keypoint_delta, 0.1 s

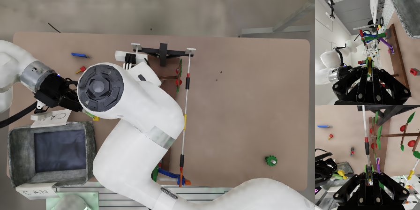R -87 636 20, 0 100 -3, 100 0 -6, 18. L -214 654 -7, 83 8 -56, 4 98 20, 11. Camera 852, -2 100 2, 100 2 0

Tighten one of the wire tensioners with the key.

R500500500518500499482500501 L505500500497477490498497499
